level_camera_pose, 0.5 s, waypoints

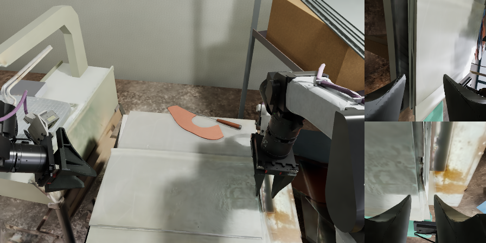R 177 595 401, -9 100 -1, 99 9 -8, 31. L -213 585 427, 73 57 38, 62 -78 -2, 52. Camera 666, 0 70 71, 100 0 0
R544649350491600499599509492031 L447646357573557538562422498052

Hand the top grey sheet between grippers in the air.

R543650350490599498599510492030 L452654355577553536557418499050
